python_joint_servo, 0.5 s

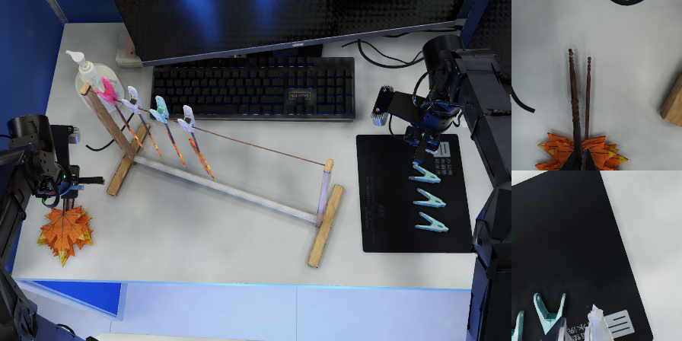R joints 6 127 114 -72 -6 -66, 449 -244 82, 2 11 -99, 95 -32 -1, 16. L joints 16 93 64 -40 -6 15, 339 419 78, 24 19 -95, 7 -98 -18, 2. Camera 7 -19 987, 38 8 -92, 5 -100 -6
right.servo_j([0.101, 2.213, 1.988, -1.255, -0.103, -1.157])
right.gripper.move(0.016)
left.servo_j([0.284, 1.626, 1.115, -0.701, -0.110, 0.262])
left.gripper.move(0.002)

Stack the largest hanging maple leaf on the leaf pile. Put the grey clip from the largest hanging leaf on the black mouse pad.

right.servo_j([0.089, 2.270, 1.955, -1.208, -0.020, -1.171])
right.gripper.move(0.000)
left.servo_j([0.276, 1.828, 1.266, -0.780, -0.207, 0.199])
left.gripper.move(0.000)
